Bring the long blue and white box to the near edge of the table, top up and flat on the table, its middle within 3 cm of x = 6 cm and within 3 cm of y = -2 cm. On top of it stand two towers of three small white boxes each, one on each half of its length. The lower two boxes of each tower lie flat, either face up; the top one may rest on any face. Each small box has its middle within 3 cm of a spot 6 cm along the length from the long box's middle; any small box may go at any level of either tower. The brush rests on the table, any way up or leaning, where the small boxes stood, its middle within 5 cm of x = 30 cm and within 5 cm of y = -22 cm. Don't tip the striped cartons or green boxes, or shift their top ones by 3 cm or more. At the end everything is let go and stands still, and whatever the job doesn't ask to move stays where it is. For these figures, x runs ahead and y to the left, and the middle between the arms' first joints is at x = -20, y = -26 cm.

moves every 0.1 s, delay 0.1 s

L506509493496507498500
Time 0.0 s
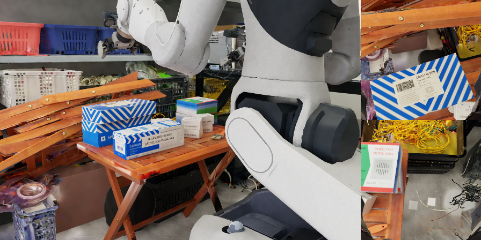C513 R553519600441555559570499571127e633515509 L439507547459553574588501548126e499500435

L513517487492513496500
L511521480489514496500
L512521481489514496500
L511521481489514497500
L512521481489515498500
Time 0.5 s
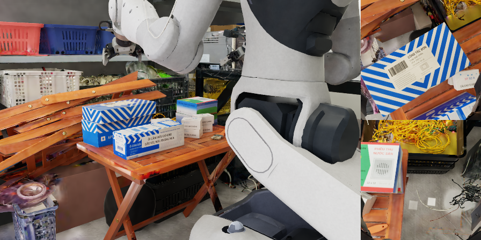C513 R553519600441555559570499571127e633515509 L446515540481566572597500525126e494498430

L512521481488515499500
L513521483488515499500
L513520484489515499495e479485488
L513520483489515500495e477483487
L512522481488515502495
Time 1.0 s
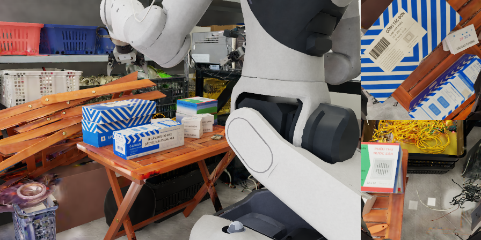C513 R553519600441555559570499571127e633515509 L454526531502580560600499498123e487493426

L514522482488515502500
L514521483488516502500e482484495
L514520483489516502500e479480495
L512521482489516504500
L514521482489515504500
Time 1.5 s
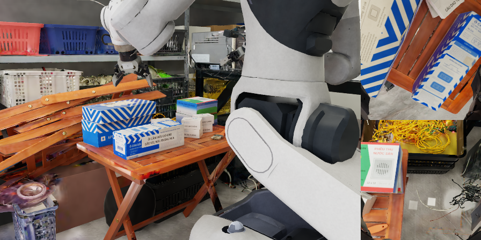C513 R553519600441555559570499571127e633515509 L461537522513591540595499470120e478486423

L514521483489515504500e487486501
L514520483489516505500e484484501
L513521481489516506500
L514521482490516506500
L514518484491515506495e492491504
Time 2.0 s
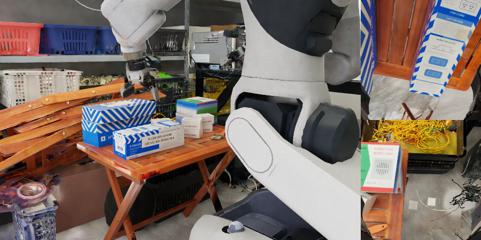C513 R553519600441555559570499571127e633515509 L468548512513597518583499445120e474481424

L513515488493512505495e489488504
L508512490494510505500
L505507494497506503500
L505505496498505502500
L505505495498505502500e490487503
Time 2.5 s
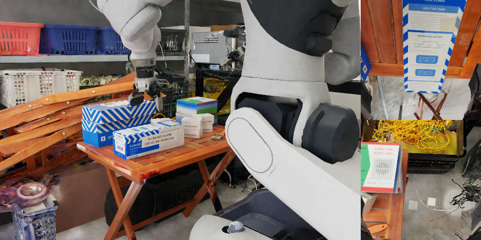C513 R553519600441555559570499571127e633515509 L473554507508599507573499432115e471479425

L506506495497505503500e488484505
L501505495497505503500
L503505496498505502500
L503505496498504502500
L505505496498504502500e492489505
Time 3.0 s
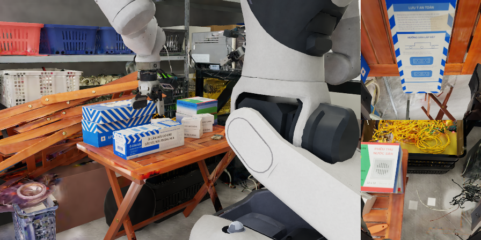C513 R553519600441555559570499571127e633515509 L475557504505600502567498426115e468475427

L504503498499503501500e490486506
hold
hold
hold
hold
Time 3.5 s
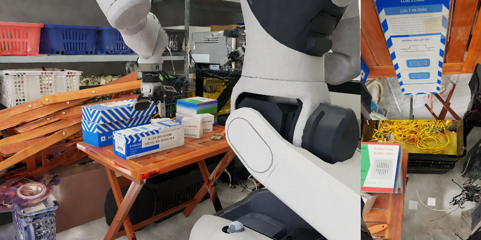C513 R553519600441555559570499571127e633515509 L476558503503600500565498424115e467472428

L497514498500500500494
L494528495500500500494
L497535493
L501531495
L503519497
L502513497e499499505
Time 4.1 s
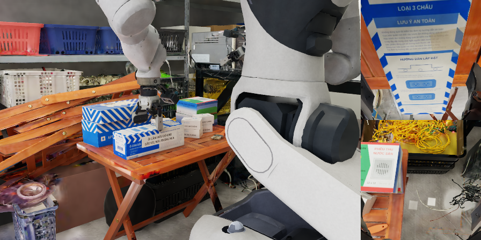C513 R553519600441555559570499571127e633515509 L474569502503600501565499424110e469476430

L501513499e499498506
L499508499500500501460
L499503500500500501460
L500500500500500500470
L501500500500500500483
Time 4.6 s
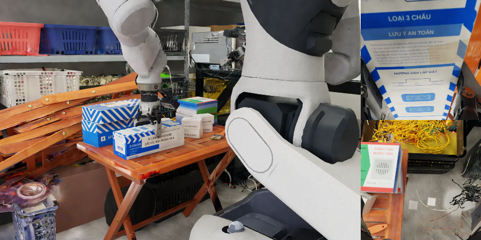C513 R553519600441555559570499571127e633515509 L474573502503600501565499424086e469475431

L501501500500500500483
L500501500500500500483
L503488496
L506476492
L504481497
L500491503
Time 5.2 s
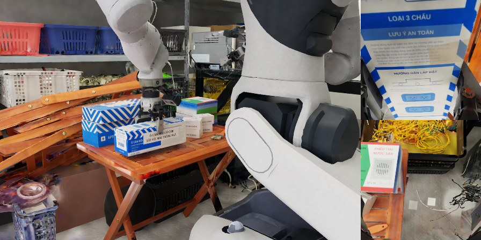C513 R553519600441555559570499571127e633515509 L476569499503600500565498424086e467474428

L498496504
L497497503
L497497503
L498497504
L498497503
L499498502
hold
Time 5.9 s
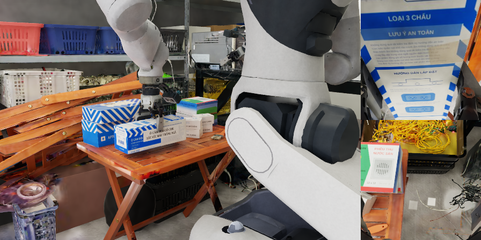C513 R553519600441555559570499571127e633515509 L476567500503600501565499424086e467473427

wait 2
L509500489500501500490
L519500477500502500490
L519502478
L520503477498503499490
L522503474499503500490
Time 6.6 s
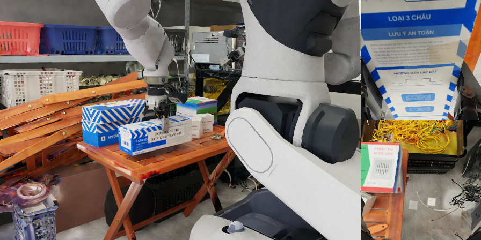C513 R553519600441555559570499571127e633515509 L481567494503600501564499423086e467472423

L522504474499503499490
L519510479
L515514484
L511516487
L507514493
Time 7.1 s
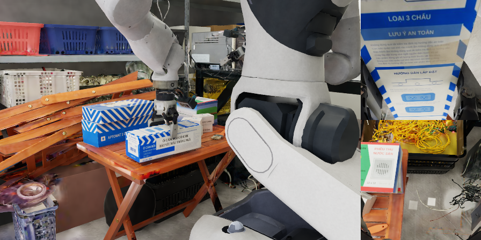C513 R553519600441555559570499571127e633515509 L488570485502600501562499421086e468472417

L502509497499501500531
L503505497499501499531
L504502497499501499524
L503500496499500500506
L503485496
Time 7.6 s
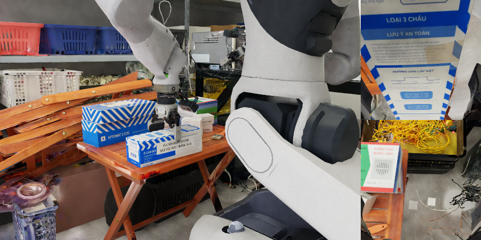C513 R553519600441555559570499571127e633515509 L489572485502600501561499421115e468472417

L502471496
L500479499
L500494499
L502502496
L502503496
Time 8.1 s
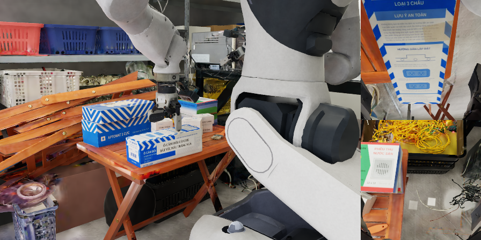C513 R553519600441555559570499571127e633515509 L489564485502600501561500421115e467469416

L502503496
L502503497
L502502497
L501502497
L501501498
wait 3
L505499511500508500500
L511497523499516500500
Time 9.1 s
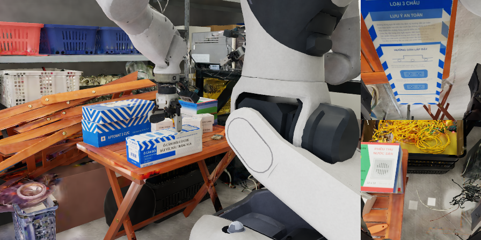C513 R553519600441555559570499571127e633515509 L490564484503600500559498419115e467470417

L513496532500519501500
L512496532501518502500
L512497531500518502500
L512497531500519502500e497498538
L511497532501518502500e496493540
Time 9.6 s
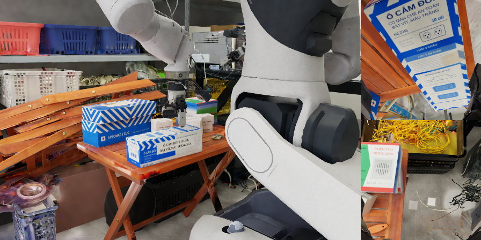C513 R553519600441555559570499571127e633515509 L497564498501600498530498405115e468475430

L510498531500519503500
L511499531500519502500
L513499531501519501500
L512498531501518502495e501484541
L512498531500518502495e499472550
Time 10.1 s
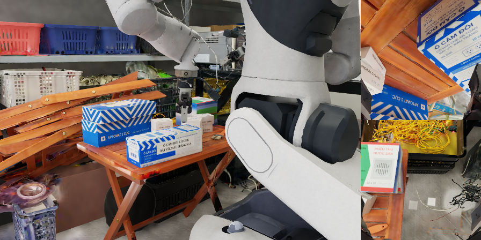C513 R553519600441555559570499571127e633515509 L504563512498600498496498400114e469473448

L507498532501519504500
L507498531501519504500
L510499529501519503500e512470546
L508498531501519503500e515471543
L507498531501519503500
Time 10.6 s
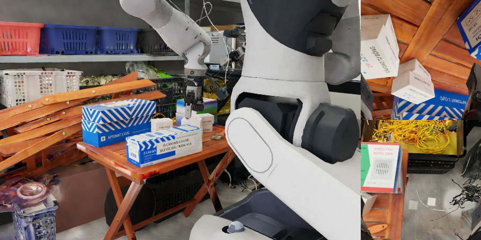C513 R553519600441555559570499571127e633515509 L511563527496600500463499407111e473460471

L508498531501519503500
L510498530501519502500
L511498530501518502500e528473536
L510498531502518502500e533471536
L506497532502520504500
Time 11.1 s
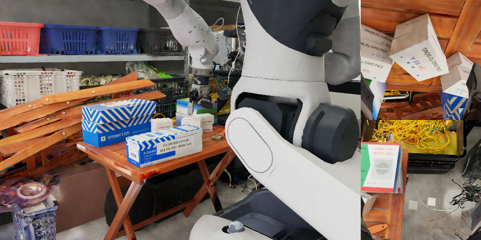C513 R553519600441555559570499571127e633515509 L518563541495600504434500424111e484451487

L501498520501511503500
L504499518501509502495
L506500519501511501495e522491513
L508498520502512501500e522491513
L500498512502507502500
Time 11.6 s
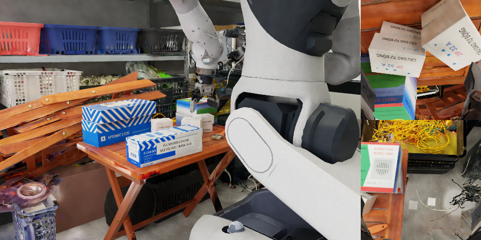C513 R553519600441555559570499571127e633515509 L522563551494600506419499442106e496446496

L501499510501505501500
L503499510500506500500
L504499511501506501500
L502499510501505501500
L504499508501505500500
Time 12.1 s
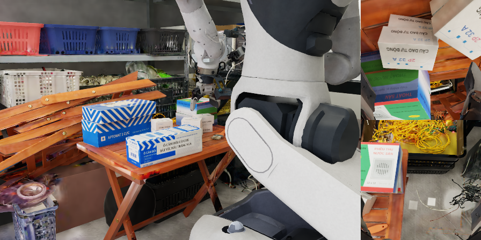C513 R553519600441555559570499571127e633515509 L523563556493599508413498450106e501445499

L503499508501505500500
L503499508500505500500
L502499507500503501500e501506499
L501499504e497506498
L504500500
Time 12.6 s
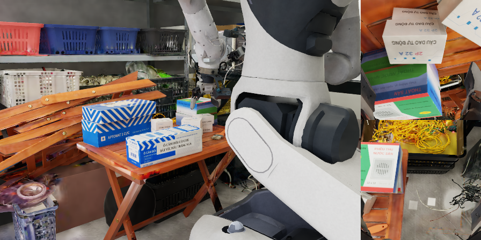C513 R553519600441555559570499571127e633515509 L523563559492599509410497457106e503446499

L502500500
hold
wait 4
L499507500500504499492
L498514501500507499492
L496522502500505501494
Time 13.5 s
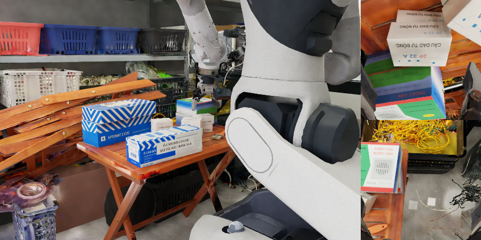C513 R553519600441555559570499571127e633515509 L524565560495599510408499460101e503448499

L498526504
L499522503e508527495
L498516502e505522494
L501508501500498498465
L501503501500499499465
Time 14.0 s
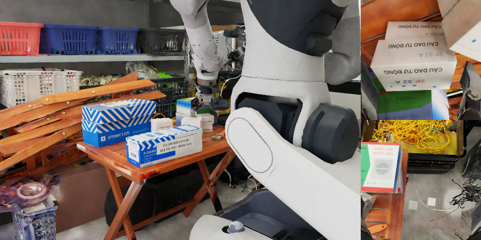C513 R553519600441555559570499571127e633515509 L523574561494599510407498463092e507458498

L501500501500500500476
L501500501500500500482
L501500501500500500482
L501500500500500500482
L503492500
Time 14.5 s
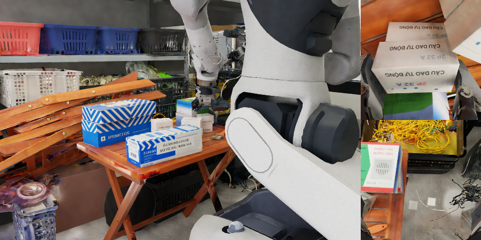C513 R553519600441555559570499571127e633515509 L523575561494599510407498462081e507458497

L505485499
L507474501
L509467500
L507477502
L502491503e494497498
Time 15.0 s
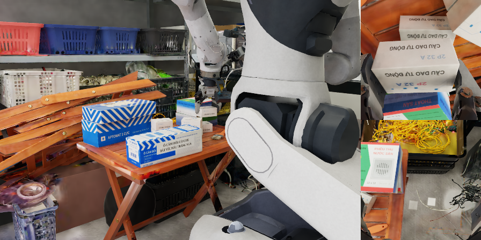C513 R553519600441555559570499571127e633515509 L526565560494599509408498462081e504451498

Le495503497
hold
hold
hold
hold
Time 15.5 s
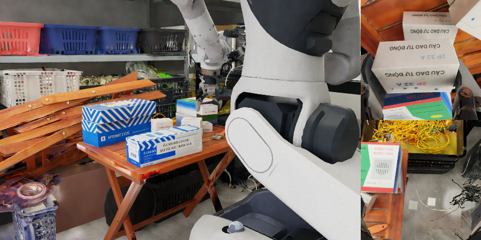C513 R553519600441555559570499571127e633515509 L526564560494599510407498462081e502451498

hold
L492495488
L485490476500498500490
L483487472500497500490
L486488472500497499490
L485490470
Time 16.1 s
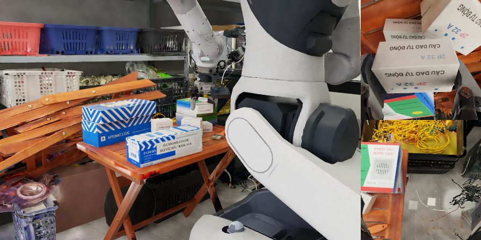C513 R553519600441555559570499571127e633515509 L520561552493599509409498459081e492446494

L483491469500498500490
L490493480
L491495480500498499490e488485492
L486495475501497499490e485482489
L477495468500498501490
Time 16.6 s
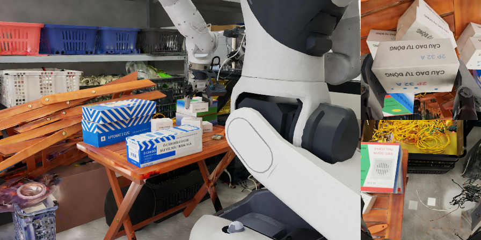C513 R553519600441555559570499571127e633515509 L514558539494599509411499455081e481441487

L487497478
L489498478500498500490
L485498473
L480499467499497500490e486485484
L488499479e495485494
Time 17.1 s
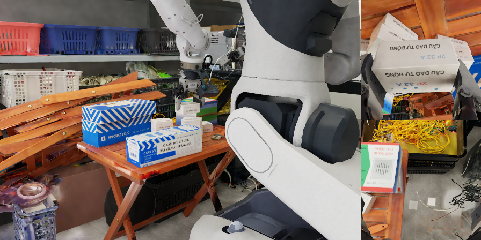C513 R553519600441555559570499571127e633515509 L505556526493599509413499451081e472436479

L486499479500499501490
L483499473500498500490
L480501466500497500490
L487500478
L489501478499498500490e494492490
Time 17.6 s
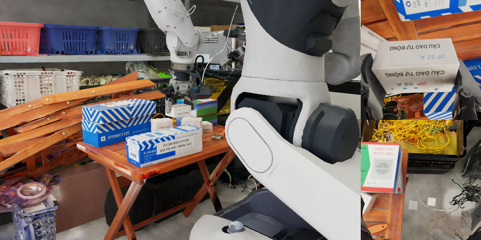C513 R553519600441555559570499571127e633515509 L497556513493599509415498448081e467431471

L485501474500497500490e493490486
L480502467500497500490
L487501477
L487501478500498500490
L484501474500497500490
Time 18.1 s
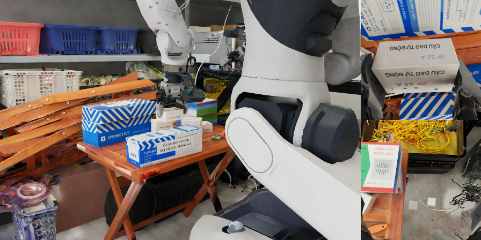C513 R553519600441555559570499571127e633515509 L490557502493599509417499444081e463428464

L481503466499497500490
L488502478
L488502478500498500490
L485502474501497500490
L481504466499496500490
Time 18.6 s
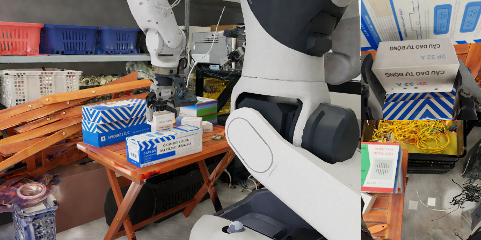C513 R553519600441555559570499571127e633515509 L482558489492599509419499441081e460426455

L488503477
L488504478
L487506475
L489505479
L495508492
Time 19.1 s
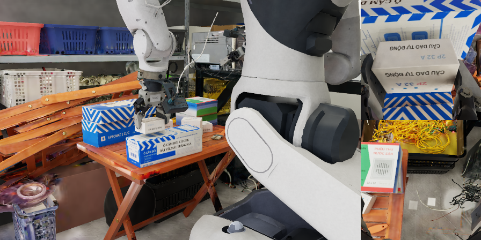C513 R553519600441555559570499571127e633515509 L476561477492599507421498439081e458426447

L499512500
L501510500501500500518
L502504501501500500518
L501499501500500500515
L501497500
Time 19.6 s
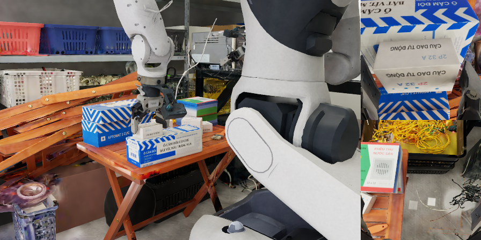C513 R553519600441555559570499571127e633515509 L475564475492599508421498439096e457427447

L501480501
L501465500
L500474501
L500491501
hold
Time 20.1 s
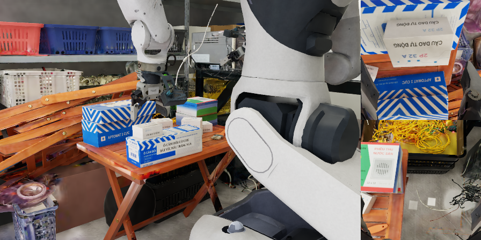C513 R553519600441555559570499571127e633515509 L475555476492599508421498439098e458420444

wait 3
L508499511499496499500
L516497524499492499500
L518496532500493499500
L518499533500493499496
L518501534500492499500
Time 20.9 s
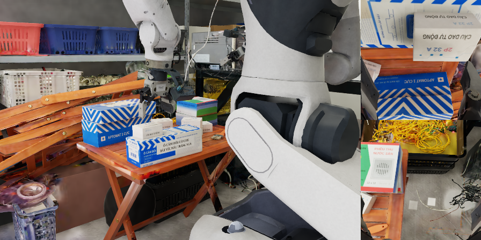C513 R553519600441555559570499571127e633515509 L480554484492600504428497431098e458423448

L520501535500491498500
L519502535500491498500
L519503536501491499500
L519504536500491499500
L519505535500491498495e513510532
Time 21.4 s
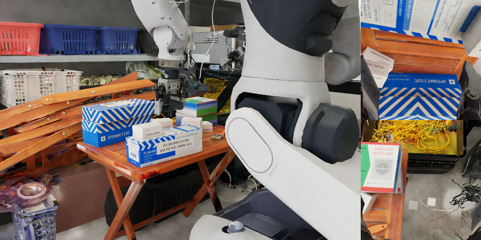C513 R553519600441555559570499571127e633515509 L490555499494600501441497419095e461430459

L518506536501491498495e516507533
L516505535500492499500
L516506535500491499500
L517506535500491499500
L518507534500491499500
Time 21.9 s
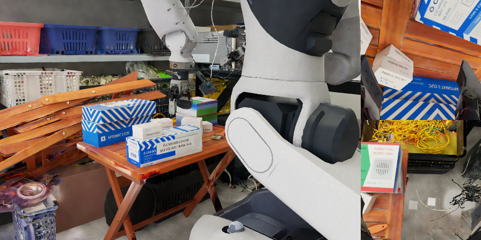C513 R553519600441555559570499571127e633515509 L499557516497600499456498410090e468436473

L519507535500490499495e522509527
L519507534500490498495e524507527
L515506532501492499500
L509505520501495500500
L509504516500496500500
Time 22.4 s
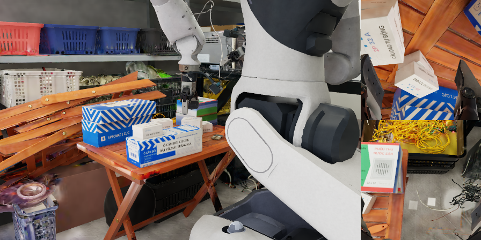C513 R553519600441555559570499571127e633515509 L507560531500600498471498404086e478441484

L509505516500495499500e515503513
L509504517501495499500e516501513
L505503513500497500500
L503502511500497500500
L505502508
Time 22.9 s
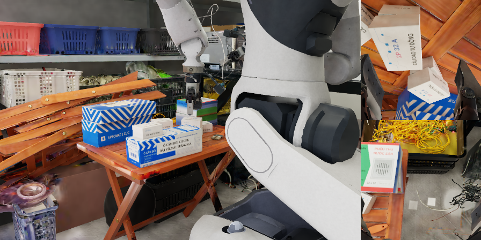C513 R553519600441555559570499571127e633515509 L511562538501600498478498403086e484443489

L505502507500498500500
L505502507501498500500e510497508
L504502507501498499500e511496508
L501501507500498500500
L499500505
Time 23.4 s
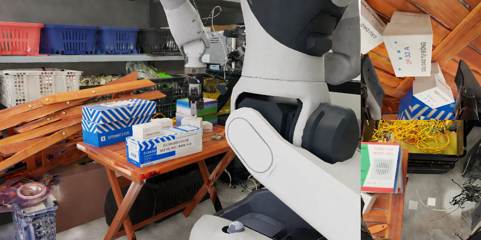C513 R553519600441555559570499571127e633515509 L514563541503600498481499402086e487443492

L500501502
hold
hold
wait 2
L499507503500502500500
L497514505500504500500
